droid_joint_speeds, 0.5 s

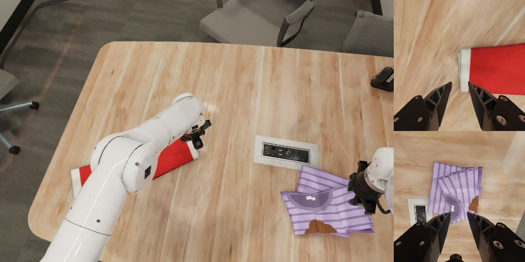R joints 48 -47 -90 -77 -136 13 -56, 419 -444 191, 0 0 -100, -100 -9 0, 34. L joints -8 -101 82 -45 -51 -25 -39, 571 71 55, 14 0 -99, -55 83 -8, 33. Camera 90 -53 1054, 45 10 -89, 21 -98 0

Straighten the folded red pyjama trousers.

[0.00, 0.00, 0.00, 0.00, 0.00, 0.00, 0.00, 0.58, 0.21, 0.01, 0.02, 0.27, 0.02, -0.06, -0.05, 0.58]
